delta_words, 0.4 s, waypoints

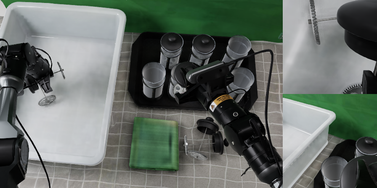R 119 707 387, -38 38 84, 91 2 41, 26. L -289 900 480, 8 96 27, -41 -21 89, 4. Camera 1014, 0 91 42, 100 0 0

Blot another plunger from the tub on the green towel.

R right 43 down 1 away 64 tipnear 1 cw 7 tipright 1 close 25 L left 2 up 18 near 1 tipaway 1 close 4
